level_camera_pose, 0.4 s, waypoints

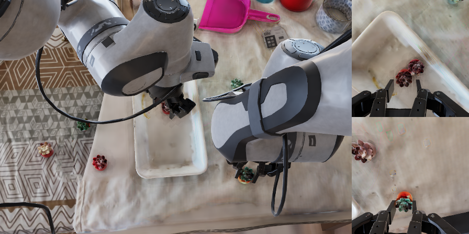R 167 821 231, -8 96 -26, 96 0 -29, 33. L -7 816 382, 0 100 0, 78 0 -63, 44. Camera 849, 2 92 40, 100 -2 0
R542705308492596474596500471033 L498704345500600500578500437044

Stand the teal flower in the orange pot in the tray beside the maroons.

R542703308492596474596500471018 L493695342500600499579499439043
